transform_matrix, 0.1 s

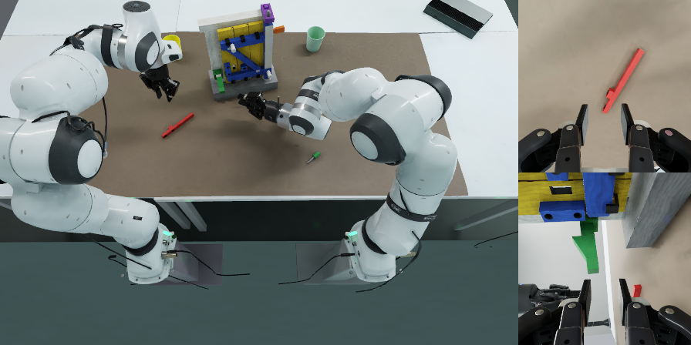R 483 66 99, 48 87 -10, -8 -7 -99, 28. L 461 340 148, -7 7 -99, -35 -93 -4, 38. Camera -226 3 1034, 40 0 -92, -1 -100 0
right matrix: 0.876 -0.077 0.477 0.483 -0.482 -0.073 0.873 0.066 -0.032 -0.994 -0.101 0.099; gripper: 0.028
left matrix: 0.933 -0.353 -0.073 0.461 -0.348 -0.935 0.069 0.340 -0.093 -0.039 -0.995 0.148; gripper: 0.038

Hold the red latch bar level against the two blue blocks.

right matrix: 0.880 -0.223 0.420 0.454 -0.455 -0.139 0.880 0.032 -0.138 -0.965 -0.224 0.116; gripper: 0.029
left matrix: 0.849 -0.512 -0.131 0.468 -0.499 -0.858 0.120 0.317 -0.174 -0.036 -0.984 0.124; gripper: 0.034
